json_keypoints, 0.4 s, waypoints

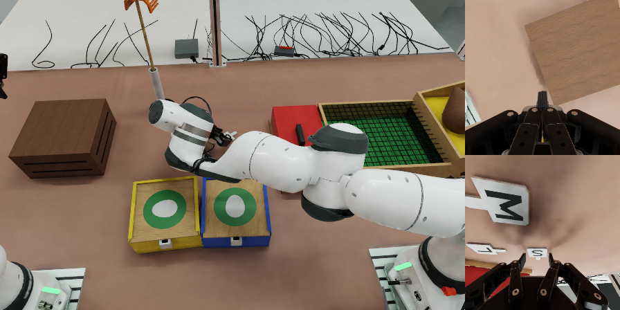R 532 -9 20, 36 -54 -76, 83 56 0, 58. L 406 543 373, 3 8 -100, 94 -35 0, 0. Camera -195 7 869, 60 -4 -80, -7 -100 0
{"right": {"points": [488.2, 56.5, 111.4, 499.4, -30.2, 20.5, 564.0, 12.9, 20.5]}, "left": {"points": [401.8, 533.6, 492.2, 415.1, 539.7, 372.7, 396.3, 546.8, 372.6]}}

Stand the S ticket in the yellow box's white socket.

{"right": {"points": [488.5, 56.8, 105.8, 498.4, -29.3, 14.1, 563.4, 14.0, 13.7]}, "left": {"points": [400.2, 533.8, 492.0, 413.6, 539.8, 372.5, 394.7, 546.9, 372.5]}}
